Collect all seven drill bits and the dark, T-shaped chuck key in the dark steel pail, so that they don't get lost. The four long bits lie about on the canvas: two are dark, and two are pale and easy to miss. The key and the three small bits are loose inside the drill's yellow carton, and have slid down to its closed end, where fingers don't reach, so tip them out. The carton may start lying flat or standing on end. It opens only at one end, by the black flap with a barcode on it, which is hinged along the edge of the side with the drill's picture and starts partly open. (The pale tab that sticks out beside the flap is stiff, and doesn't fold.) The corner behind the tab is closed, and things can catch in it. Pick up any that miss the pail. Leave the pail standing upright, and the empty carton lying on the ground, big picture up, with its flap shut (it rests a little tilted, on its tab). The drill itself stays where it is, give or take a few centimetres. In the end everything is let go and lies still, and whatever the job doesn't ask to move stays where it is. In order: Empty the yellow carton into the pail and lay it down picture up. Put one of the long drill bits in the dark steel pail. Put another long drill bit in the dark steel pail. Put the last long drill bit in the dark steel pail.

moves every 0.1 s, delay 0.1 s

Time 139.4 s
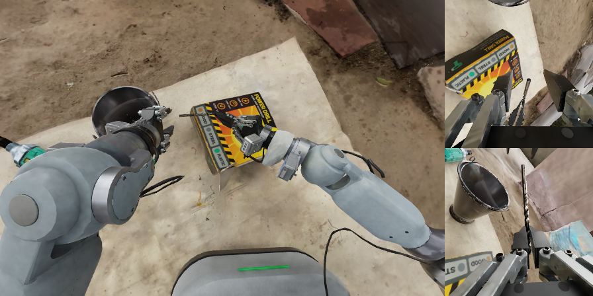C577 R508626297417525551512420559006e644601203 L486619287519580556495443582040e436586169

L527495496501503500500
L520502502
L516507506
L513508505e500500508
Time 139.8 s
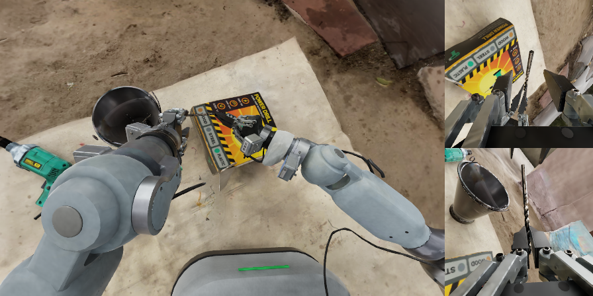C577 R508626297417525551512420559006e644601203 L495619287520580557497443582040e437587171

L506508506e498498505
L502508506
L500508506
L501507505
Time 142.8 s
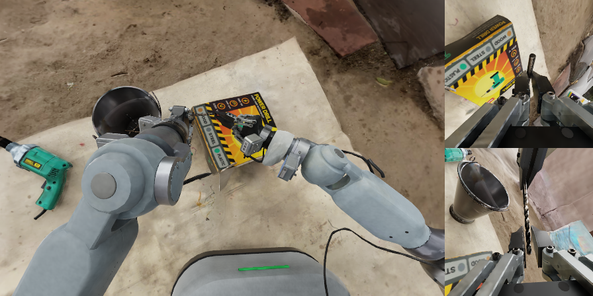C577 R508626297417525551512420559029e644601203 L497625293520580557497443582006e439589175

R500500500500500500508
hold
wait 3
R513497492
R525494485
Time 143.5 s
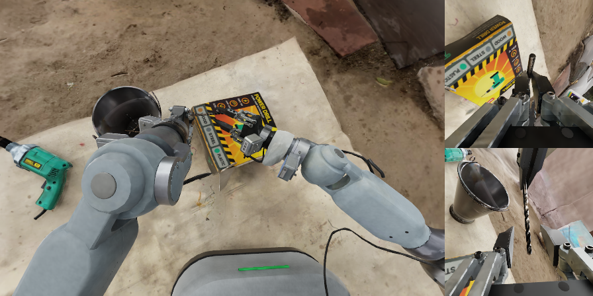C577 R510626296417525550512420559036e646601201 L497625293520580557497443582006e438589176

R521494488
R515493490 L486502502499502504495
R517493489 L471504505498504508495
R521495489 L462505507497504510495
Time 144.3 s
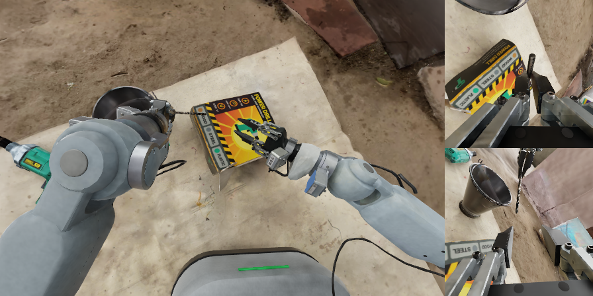C577 R524623288418525551512420559040e659595193 L482627295512585552512447584006e433582178

R512497493 L475504505498503507495
R512496493501500500505 L476505504497503507495
R516496491501500501505 L468506504496504509495
R519497490 L461505506497504511495e489480508
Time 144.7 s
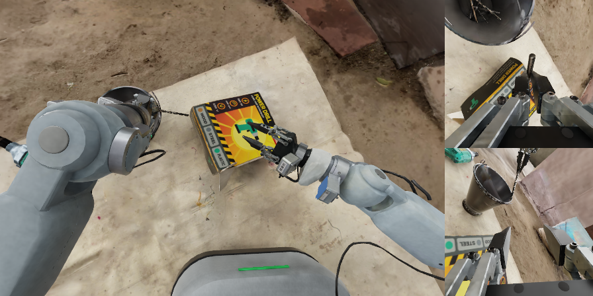C577 R531622284417524551512420558047e665591189 L468629297504588547524454585006e427575181

R512498493 L474503504498503507495e490482506
R512496492500500500505 L475503504497503507495
R516495491500500500505 L468505505496504509495
R519496490 L461505506496504510495
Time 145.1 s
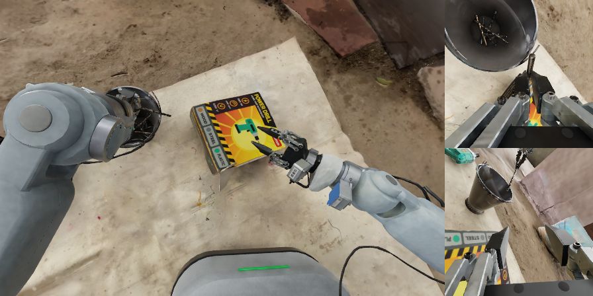C577 R537622281418525551512420559051e670586185 L456631299496590543535461585006e425569184

R512497493 L474503503498502507495
R514497491500500500505e508491488 L476507502498502506495e495489504
R519495488500500500505e512486485 L471514503496504508495e496489506
R519496489 L470513503497503508495
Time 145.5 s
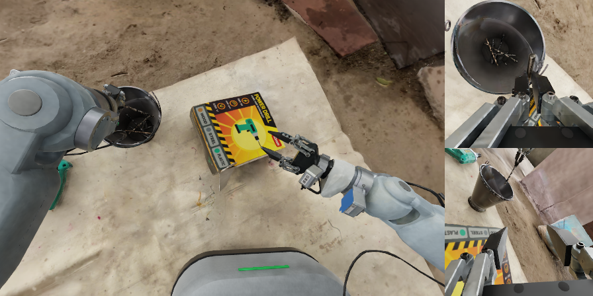C577 R544621277418525551512420559056e675581181 L445634300488591540543469585006e424567186

R519496489500500501505 L480520503498502505495
R522495487 L485529502498501504495
R518498490 L490527500
R507498495 L495528499
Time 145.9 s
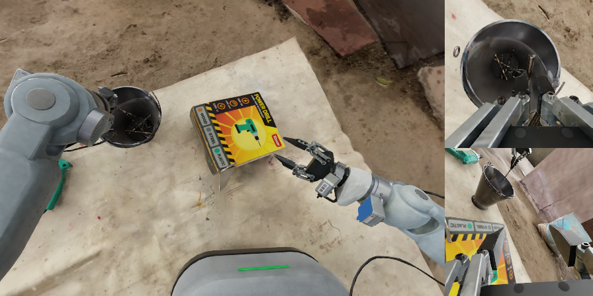C577 R552620273418525551513420559060e680574177 L438643301483591538546473584006e424568187

R501498498 L496533499
R500498500 L499537496
L498536496
L497537498
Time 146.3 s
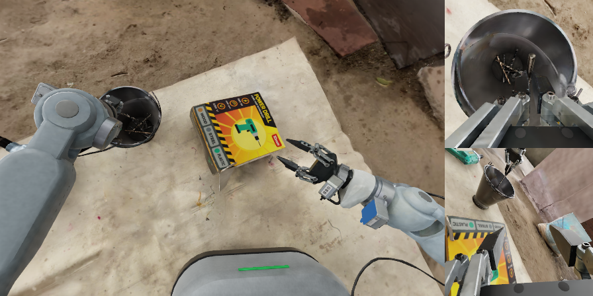C577 R552620273418525551513420559060e681573177 L438654302483591539546473584006e426571188

L497536497
L497536496
L496537497
L497537496
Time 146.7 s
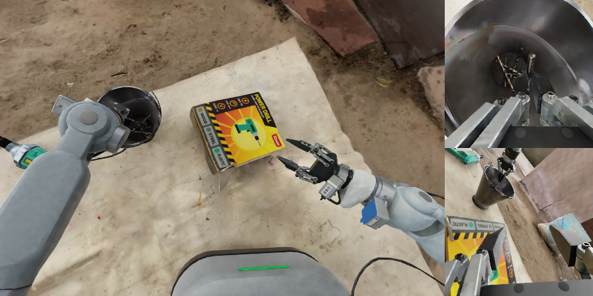C577 R552619273417525551513420559060e681573177 L437667303483591539546473584006e430577189

L497536496e513517501
L497537498e515518501
L497535497
L495519497499499500515
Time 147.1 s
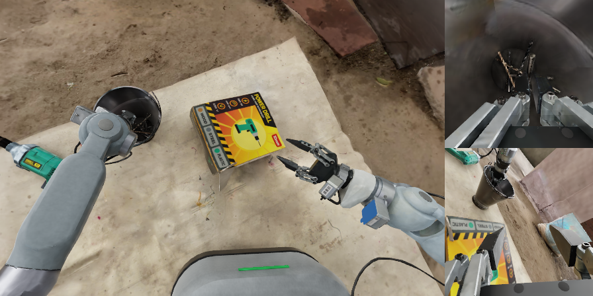C577 R552619273417524551513420559060e681573177 L437682303483591539547473584006e435583190

L497507497499500500515
L499501499500500500512
hold
hold
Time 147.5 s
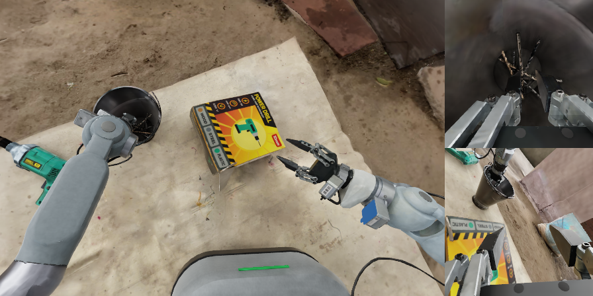C577 R552619273417524551513420559060e681573177 L436685302483591538546473585019e436584190

hold
hold
L500485499
L501470499
L501461502
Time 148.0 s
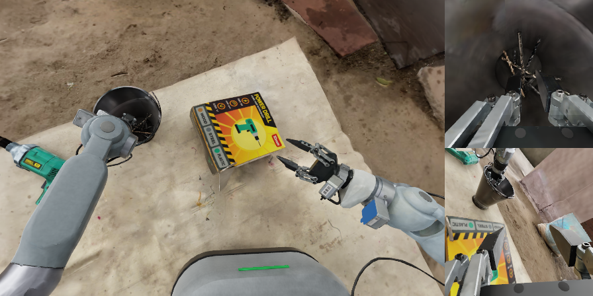C577 R552619273417524551513420559060e681573177 L436680301483591537546474585019e434582189

L502461502501501500521
L503462501501501500521
L502462501500500500515e494494495
L503462500500500500529e496495495
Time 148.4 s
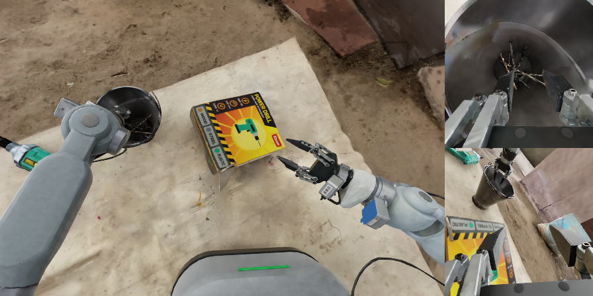C577 R552619273417524551513420559060e681573177 L436665301483591537547474585039e430577187

L503465501501500500526
L502470501501500500518
L501478501501500500505
L500481502501500500537
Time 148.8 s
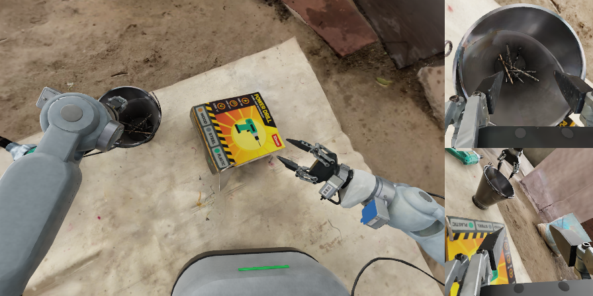C577 R552619273417524551513420559060e681573177 L438653301483591538547474584065e428575186

L499483501500500500536
L499484502500500500526
L499487502500500500508
L500489502
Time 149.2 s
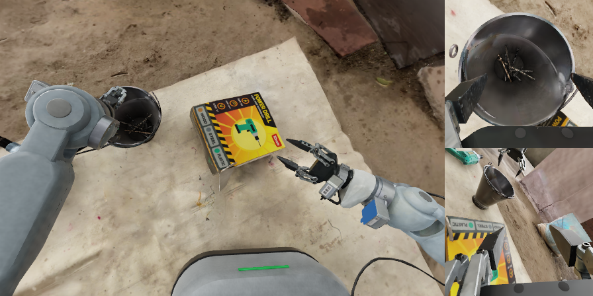C577 R552619273417524551513420559060e681573177 L438648301483591537547474585100e427573186

L499490502
L499490502
L499490501
L499491501e495491500
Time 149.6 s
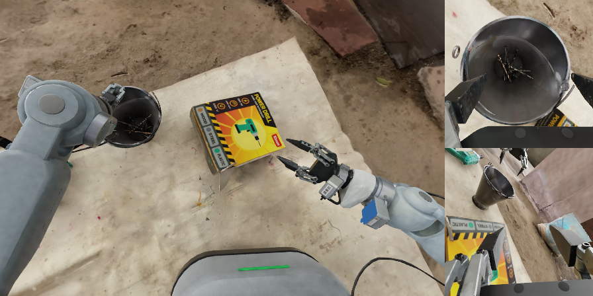C577 R552619273417524551513420559060e681573177 L438645301483591537547474585100e426572187

L499494501e495492500
L499498501
hold
hold
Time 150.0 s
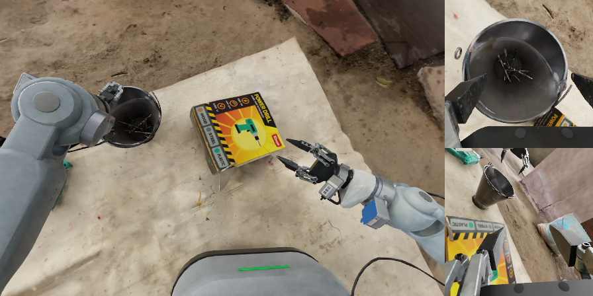C577 R552619273417524551513420559060e681573177 L437644301483591537547474585100e426570187

hold
hold
hold
hold
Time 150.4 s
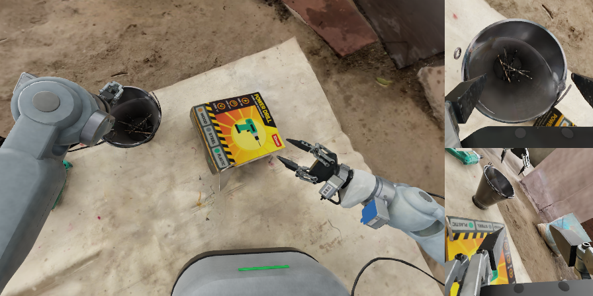C577 R552619273417524551513420559060e681573177 L438644301483591538547474585100e426570187

hold
hold
hold
hold
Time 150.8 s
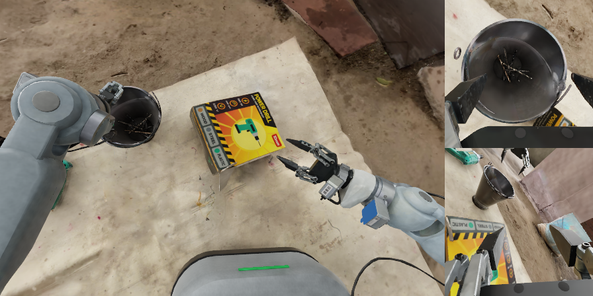C577 R552619273417524551513420559060e681573177 L437644301483591537546474585100e426570187

hold
hold
hold
hold
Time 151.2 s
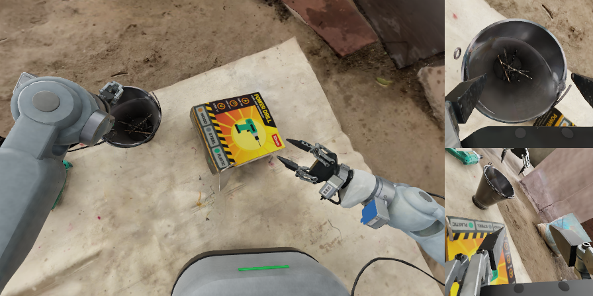C577 R552619273417524551513420559060e681573177 L437644301483591537546474585100e426570187

done
